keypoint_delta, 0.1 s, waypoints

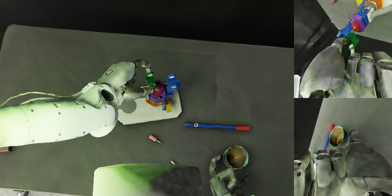R 281 1002 72, 54 26 80, 83 0 -56, 85, tips -63 -40 201, -63 -142 200, -29 -73 101, -9 -77 96, 10 -85 87. L 8 826 300, 67 73 11, -22 5 97, 34, tips -46 75 196, -46 119 196, -23 80 98, -2 81 92, 15 86 84. Camera 1053, 0 96 28, 100 0 0

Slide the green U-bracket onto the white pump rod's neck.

R500500500496499502504499498t500499500i501501500m500500500r500500500 L520512470508498467493502532m500500500
